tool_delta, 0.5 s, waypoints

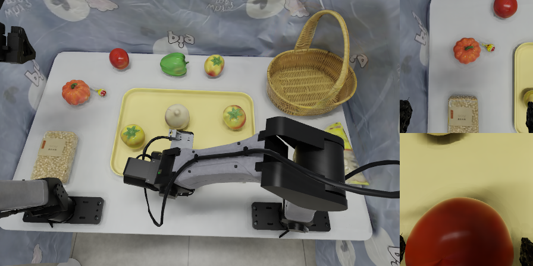R -54 685 233, 2 84 54, 99 5 -11, 94. L -395 408 375, 0 89 46, 100 2 -4, 94. Camera 724, 0 90 43, 100 0 0

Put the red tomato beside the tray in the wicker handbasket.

R497497511503498500488
